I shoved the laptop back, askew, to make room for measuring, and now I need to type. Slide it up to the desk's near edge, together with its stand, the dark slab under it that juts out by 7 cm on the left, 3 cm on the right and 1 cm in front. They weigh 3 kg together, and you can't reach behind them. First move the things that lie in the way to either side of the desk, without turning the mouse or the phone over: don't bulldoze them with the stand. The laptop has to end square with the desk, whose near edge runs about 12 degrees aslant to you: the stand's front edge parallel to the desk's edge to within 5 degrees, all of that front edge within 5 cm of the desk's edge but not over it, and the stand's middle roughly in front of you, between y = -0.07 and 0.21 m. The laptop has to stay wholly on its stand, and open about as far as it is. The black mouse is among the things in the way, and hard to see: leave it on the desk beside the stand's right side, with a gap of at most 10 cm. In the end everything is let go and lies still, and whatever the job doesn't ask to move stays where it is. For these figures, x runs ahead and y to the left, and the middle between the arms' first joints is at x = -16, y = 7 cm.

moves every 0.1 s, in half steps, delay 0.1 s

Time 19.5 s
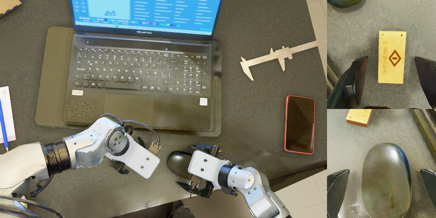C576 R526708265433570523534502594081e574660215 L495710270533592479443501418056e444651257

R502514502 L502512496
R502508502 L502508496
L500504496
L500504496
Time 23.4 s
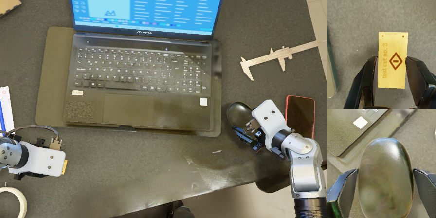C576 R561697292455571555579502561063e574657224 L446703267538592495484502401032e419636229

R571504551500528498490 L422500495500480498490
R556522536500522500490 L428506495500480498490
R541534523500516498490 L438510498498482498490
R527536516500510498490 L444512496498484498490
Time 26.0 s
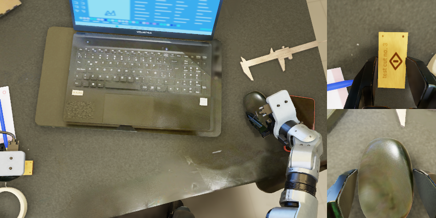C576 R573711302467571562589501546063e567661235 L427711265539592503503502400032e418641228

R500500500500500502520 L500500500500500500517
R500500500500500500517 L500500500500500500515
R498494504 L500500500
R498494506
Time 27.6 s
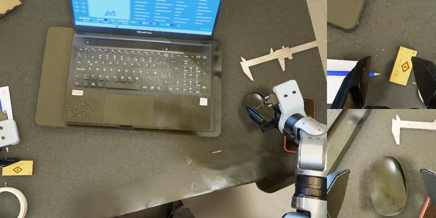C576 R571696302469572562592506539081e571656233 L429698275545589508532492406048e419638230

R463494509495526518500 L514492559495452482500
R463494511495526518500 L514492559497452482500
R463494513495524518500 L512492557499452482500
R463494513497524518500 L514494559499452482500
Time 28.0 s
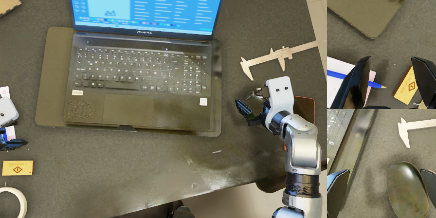C576 R564696304472572564596516524081e569659235 L431698284549585518556485418048e421641235

R465496512497524518500 L516492559499452482500
R465496510497524518500 L516492559501452482500
R465496512499524518500 L516490557501452480500
R465496512499524518500 L516490559503454480500
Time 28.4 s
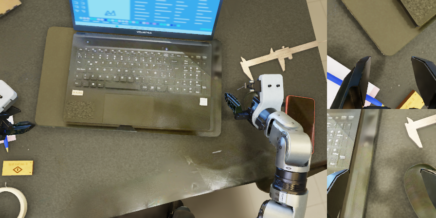C576 R557697306475571566596526509081e563663238 L433698292550581531574479437048e423644239

R465494512501524518500 L518490559505454480500
R465492514501524518500 L516490559505454480500
R475492508501514512500 L513488541505468486500
R479494509501512510500 L512490535503472486500
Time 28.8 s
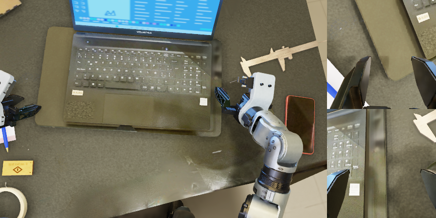C576 R551697308477569569593536495081e557668240 L435698301546576545586473457048e425646242

R479494507501512508500 L512490535505474488500e508518507
R471494510503512510500 L515492537505472486500e509520509
R481492507502508506500 L512490527505482490500
R483492507502506504500 L506488524506486494500
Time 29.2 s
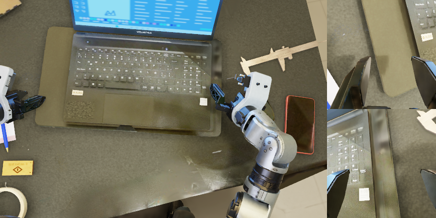C576 R548697309480568570590540487081e552671241 L436699305543573553590469471048e426649243

R482494505502504506500 L513494521505488492500
R476496506504504506500 L514496523505486490500
R478494506504504506500 L512496523505486490500
R477492508504506506500e492506497 L512498523505486492500
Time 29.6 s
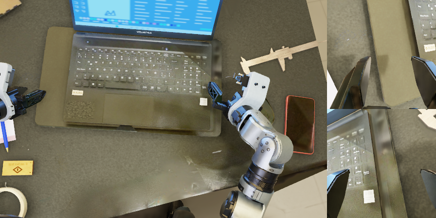C576 R547697309481568571588543482081e549672241 L436699308539572557592468478048e427650243

R481492509504506506500e496504498 L513496521505488492500
R479492507504500504500 L511492517505492492500
R482500501 L509490511504496494500
R486500499 L509492509
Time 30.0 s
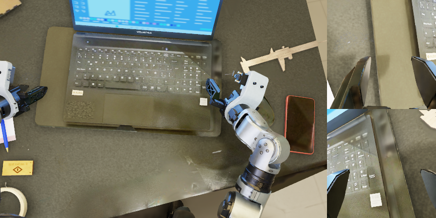C576 R545696310483566573587545479081e548672241 L437700310537571561593466484048e427651244

R488500499 L512492507
R488500501 L511490509
R488498501 L510492507
R490498501 L508492505
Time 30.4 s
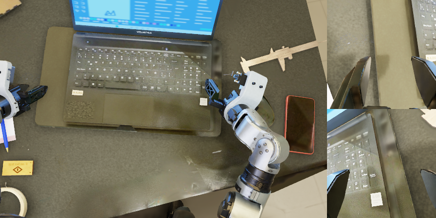C576 R545697310482566573587545480081e548672241 L437700310537570561592465484048e428651244

R494498500 L504496502
R496498500 L504498500
L500500500
hold
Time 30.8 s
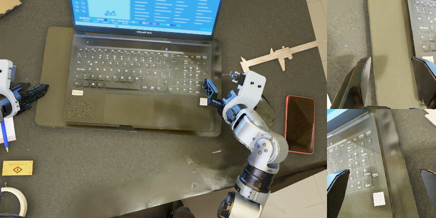C576 R544696310482566573587546481081e548672241 L438699311538569562592465483048e428651244

hold
hold
R492520503 L500518502500500500506
R486540505 L502536502500500500506
R489552509 L502548502
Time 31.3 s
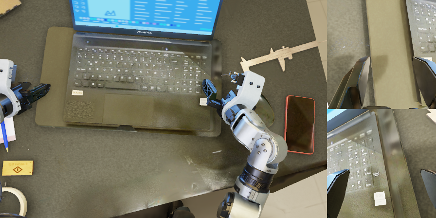C576 R543698310481566573587546481081e548673240 L439700311539568562591463483052e428652244

R493548508 L498548498
R502532506 L496532498
R497520510 L502522496
R493512516 L508518497
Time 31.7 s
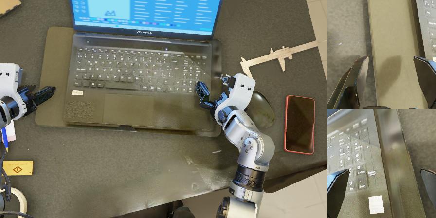C576 R541705311481566573587546481081e547674239 L440706312539568563591463484053e430655245

R495508514 L512514497
R493504512 L514506497
R491502509 L516502497
R489500509 L516500497
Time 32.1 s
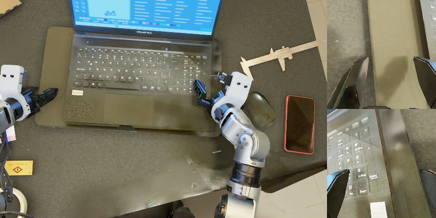C576 R540706313481566572587546481081e546673240 L441708311537569562592465484053e430656245

R485498507 L516500499
R479496507 L520500497
R476496504 L524498498
R476496504 L524498498
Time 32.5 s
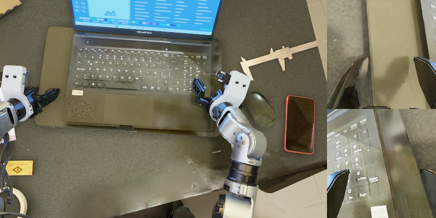C576 R540707314484567572587544478081e545673241 L441708311535570563593467485054e430656244

R478494504504494506500 L522498498498504494500
R478494502504494506500 L522498498498506494500
R478494502504494506500 L522498498498506494500
R478494502502494506500 L522498498498506494500
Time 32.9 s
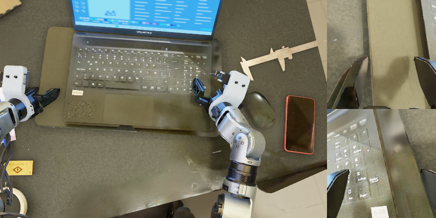C576 R539707314485567573587543478082e545674241 L441708311534570563594468486054e430656244

R478494502502494506500 L522498498498506494500
R480494503502494504500 L522498498498506494500
R482494503502496504500 L520498497498506494500
R482494503502496504500 L520498497500504494500
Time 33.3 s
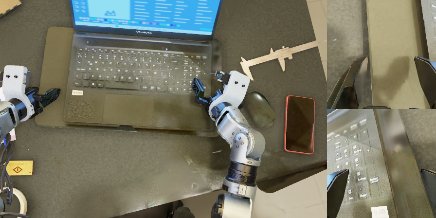C576 R539707314485567573587543478082e545674241 L441708311534570563594468486055e430656244

R482494503502496504500 L518498499500504494500
R482494503502496504500 L520498499500504494500
R482494503502496504500 L518500499500504494500
R482494503502496504500 L520498499500504494500
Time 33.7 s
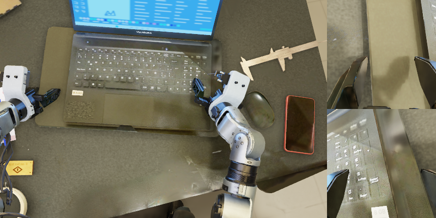C576 R539707314485567573587543478082e545674240 L442708311534570563594468486055e429656244

R482494503502496506500 L518498499500504494500
R482494503502496506500 L518498499500504494500
R482494503502494506500 L520498499500506494500
R482494503502494504500 L520498499500506494500
R476494498502492504500 L527500486500506494500
R470494492502492504500 L536498474500506494500
R471494486502488504500 L543496459498504494500
R469494482502486506500 L547496451499506492500
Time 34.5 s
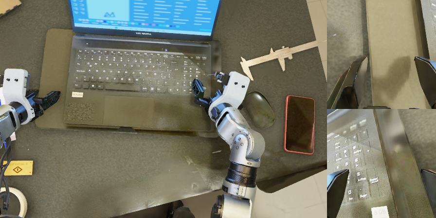C576 R539707313485567573588543478082e545674240 L442708309532570563594469486055e427656241

R472494476502482506500 L552494441499508490500
R474494472501482508500 L554492438501510488500
R476494466501480508500 L557492432499510488500
R476496464499478508500 L559492428501510486500
